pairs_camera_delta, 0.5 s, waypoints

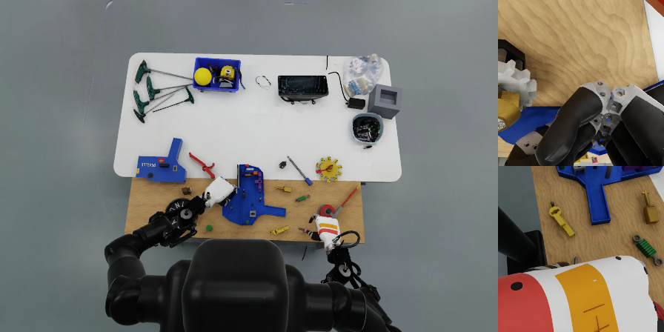R 224 227 1228, -62 5 78, 27 -92 27, 27, tips -40 127 184, -43 175 202, -46 125 145, -65 132 133, -87 137 128. L -66 124 1321, 51 37 78, 52 -85 6, 0, tips 37 118 195, 39 156 206, 41 119 149, 61 124 139, 84 127 136. Camera 1306, 0 -29 -96

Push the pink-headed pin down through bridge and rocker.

R: position x=+11 y=+14 z=+9 rotation rx=-0.6 ry=+0.1 rz=+1.2 grip=+7 thumb thumb_x=+0 thumb_y=+0 thumb_z=+0 index index_x=+0 index_y=+0 index_z=+0 | L: position x=-4 y=+6 z=+4 rotation rx=-0.9 ry=-0.8 rz=+0.3 grip=-1 thumb thumb_x=+0 thumb_y=+0 thumb_z=+0 index index_x=+0 index_y=+0 index_z=+0 middle middle_x=+0 middle_y=+0 middle_z=+0
